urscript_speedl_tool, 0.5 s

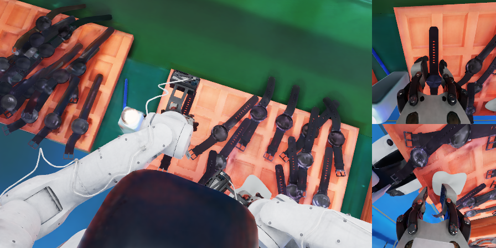R 128 1142 55, -20 96 18, 70 1 72, 31. L -8 1177 292, 14 91 40, 94 0 -33, 25. Camera 1218, 0 97 22, 100 0 0

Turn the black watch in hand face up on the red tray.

speedl(in_tool([0.000, 0.000, 0.000, 0.00, 0.00, 0.00]), a=5) # right
rq_move(187) # right
speedl(in_tool([0.000, -0.001, 0.001, -0.01, 0.00, -0.01]), a=5) # left
rq_move(255) # left
